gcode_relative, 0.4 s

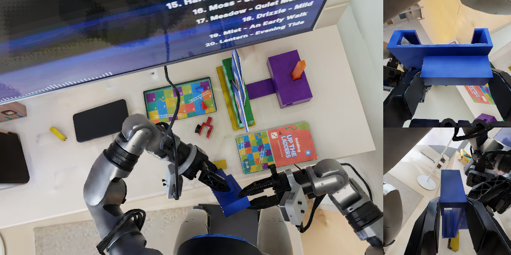R 142 -34 125, -31 94 -15, 76 34 55, 25. L 180 19 95, -43 -74 -52, 46 31 -83, 69. Camera 156 -6 850, 18 12 -98, 3 -99 -12

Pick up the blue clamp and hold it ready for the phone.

T1 G91 G1 X-0.1 Y0.1 Z-0.2 A0.0 B-0.1 C0.0 S0.1
T2 G91 G1 X-0.5 Y0.4 Z1.1 A0.3 B0.2 C0.1 S81.8
